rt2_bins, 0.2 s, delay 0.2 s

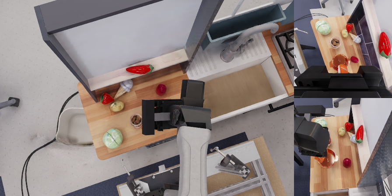R 252 -83 109, 31 29 -90, 93 -28 23, 31. Camera 154 41 966, 19 -7 -98, -29 -96 1

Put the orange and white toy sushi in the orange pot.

0 128 128 128 127 127 128 255
